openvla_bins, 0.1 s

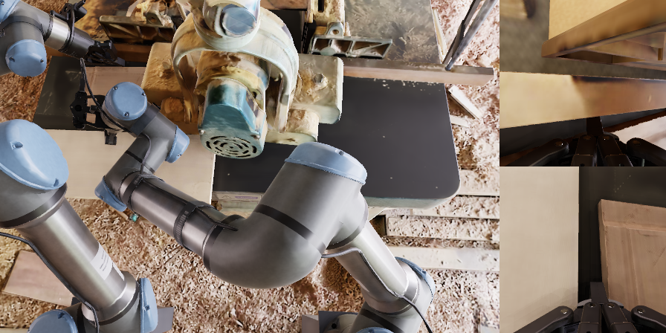R -390 -113 971, -48 6 88, 4 -99 9, 0. L -383 -308 1040, 58 15 80, 82 -16 -56, 0. Camera 878, -3 -35 -94

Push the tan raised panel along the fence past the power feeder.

125 128 128 128 126 128 1 125 128 128 128 128 128 0
